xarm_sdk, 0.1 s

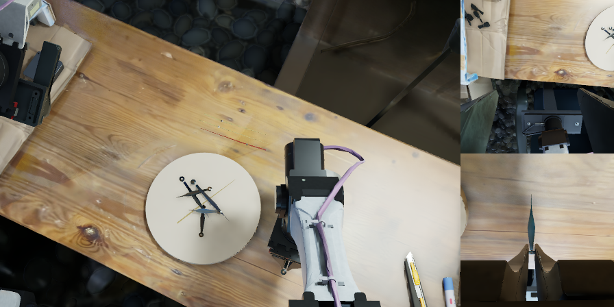R 249 -128 44, 0 0 -100, 0 -100 0, 6. L 271 279 327, 48 2 -87, 2 -100 -1, 87. Camera 20 -113 1111, 33 12 -94, 35 -94 0
right.set_servo_cartesian([249.4, -128.2, 43.8, -180.0, 0.0, 0.0])
right.set_gripper_position(63)
left.set_servo_cartesian([270.9, 278.9, 326.6, -179.2, -29.0, 0.5])
left.set_gripper_position(850)

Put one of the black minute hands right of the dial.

right.set_servo_cartesian([244.5, -131.4, 27.9, -180.3, 0.9, 0.3])
right.set_gripper_position(0)
left.set_servo_cartesian([271.0, 278.8, 326.8, -179.2, -29.1, 0.5])
